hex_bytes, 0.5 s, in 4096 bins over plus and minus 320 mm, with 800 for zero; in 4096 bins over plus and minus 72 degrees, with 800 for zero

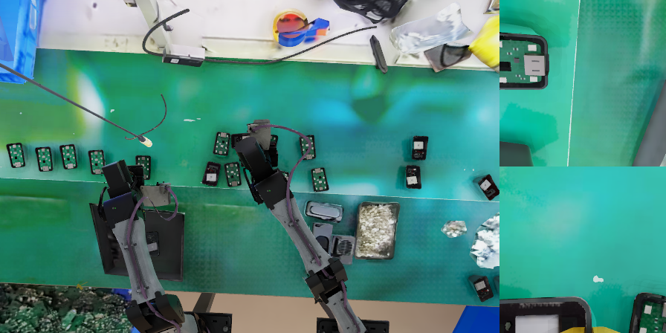R 24 1373 163, -8 79 61, 100 7 5, 3. L -304 1360 23, -13 98 17, 4 17 -98, 93. Camera 1489, 1 100 7, 100 -1 0

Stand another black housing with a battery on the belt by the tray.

8107FB7ED8017FA802FFF80080080080080080002A
